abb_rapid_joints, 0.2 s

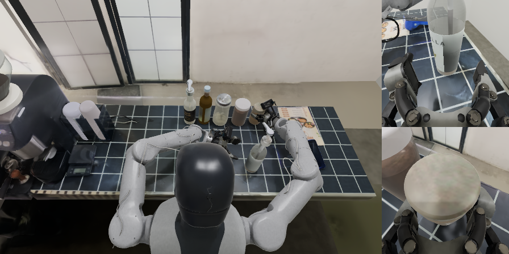R joints -155 43 130 -51 19 -35 -3, 686 -381 99, 80 48 -37, 51 -86 0, 81. L joints -18 -88 32 -65 5 -43 29, 398 -223 141, -26 -96 -14, -97 26 0, 89. Camera -135 33 1117, 57 -1 -82, 0 -100 1
T_ROB_R: MoveAbsJ [-154.6,43.2,129.6,-50.8,18.8,-35.3,-3.1], vmax, fine, tool0;
T_ROB_R: g_MoveTo 80.5;
T_ROB_L: MoveAbsJ [-17.6,-88.5,32.1,-64.5,4.6,-43.3,29.4], vmax, fine, tool0;
T_ROB_L: g_MoveTo 89.3;

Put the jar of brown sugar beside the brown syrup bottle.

T_ROB_R: MoveAbsJ [-156.2,44.1,129.6,-49.7,18.8,-35.0,-3.9], vmax, fine, tool0;
T_ROB_R: g_MoveTo 69.8;
